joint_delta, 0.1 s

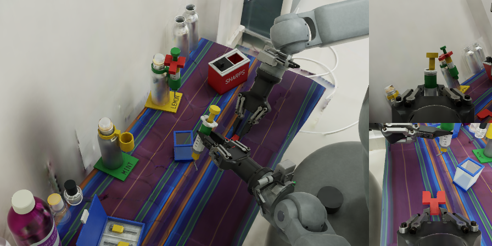R joints -44 38 -10 108 13 -30 -48, 371 -70 49, 13 66 -74, 98 -19 1, 17. L joints 78 -55 9 -116 9 3 -26, 417 39 165, 93 -37 -5, -36 -84 -41, 25. Camera 141 676 1068, 29 -55 -78, -89 -46 0

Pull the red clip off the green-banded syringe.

R511512479480482502492483 L500500500500500500500475
